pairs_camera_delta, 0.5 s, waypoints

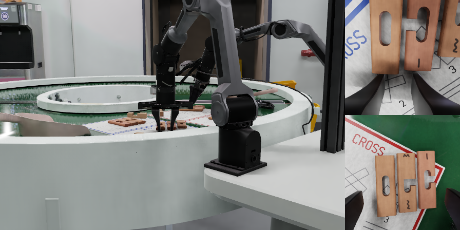R 88 -73 1643, -30 87 39, 27 -31 91, 99. L -21 37 1292, -1 97 26, 100 0 4, 32. Camera 288, -1 -98 -18

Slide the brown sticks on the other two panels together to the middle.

R: rotation rx=+0.1 ry=+0.0 rz=+0.0 grip=+1 | L: position x=+2 y=-7 z=+20 rotation rx=+0.0 ry=+0.6 rz=+0.0 grip=-1
